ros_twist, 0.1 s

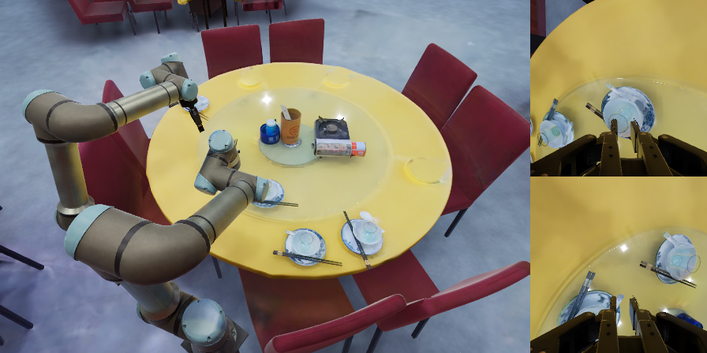R 478 39 204, 33 20 -92, 54 76 36, 19. L 582 327 230, -7 -38 -92, 47 80 -37, 19. Camera -96 -548 1127, 52 40 -76, 59 -80 -1

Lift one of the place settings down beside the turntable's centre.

right_twist: {linear: {x: 0.011, y: 0.052, z: -0.029}, angular: {x: 0.09, y: 0.03, z: -0.09}}
right_gripper: {position: 0.020}
left_twist: {linear: {x: 0.043, y: 0.009, z: -0.034}, angular: {x: -0.04, y: 0.12, z: -0.10}}
left_gripper: {position: 0.020}
